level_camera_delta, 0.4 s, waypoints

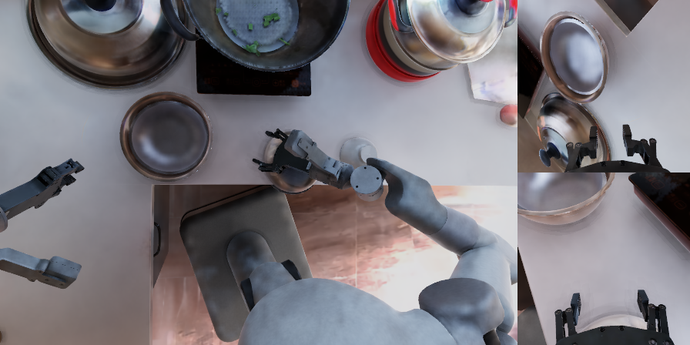R 159 724 63, -71 62 33, 42 0 91, 69. L -231 593 -2, 41 82 40, -59 58 -57, 31. Camera 766, 19 98 0, 98 -19 0

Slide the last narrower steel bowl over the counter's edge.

R519501485500500500501 L500500500500500500501
